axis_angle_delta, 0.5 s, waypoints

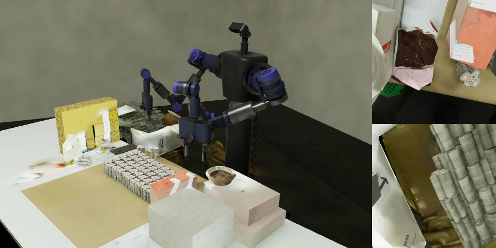R 422 -483 131, 1 -2 -100, 1 -100 2, 90. L 432 462 250, 0 1 -100, 59 -80 -1, 90. Camera 942 1735 904, -32 -88 -34, -94 34 0

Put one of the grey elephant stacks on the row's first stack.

right position: 0.2 0.2 0.0; rotation: -0.60 0.01 -0.80 0.1
left position: 10.4 -13.4 4.2; rotation: 0.08 -0.28 -0.96 28.2
